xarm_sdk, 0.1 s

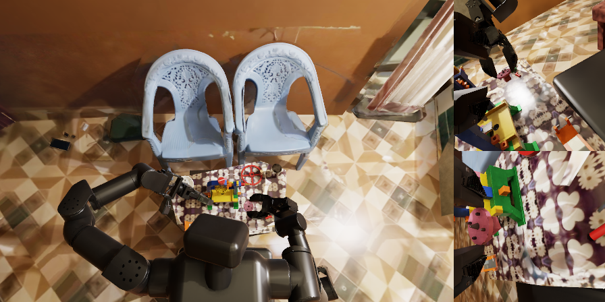R 314 -127 132, 12 67 -73, -98 20 2, 54. L 308 75 281, -15 -74 -66, 50 52 -69, 42. Camera 35 -27 1405, 43 2 -90, 2 -100 -1
right.set_servo_cartesian([313.7, -126.5, 132.0, 178.4, 43.3, -102.5])
right.set_gripper_position(557)
left.set_servo_cartesian([308.4, 75.3, 281.3, -133.6, 16.8, 153.3])
left.set_gripper_position(435)

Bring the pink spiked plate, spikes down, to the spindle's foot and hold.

right.set_servo_cartesian([299.1, -70.0, 156.0, 178.9, 48.2, -97.6])
right.set_gripper_position(129)
left.set_servo_cartesian([289.1, 72.5, 247.0, -123.5, 10.3, 165.6])
left.set_gripper_position(303)
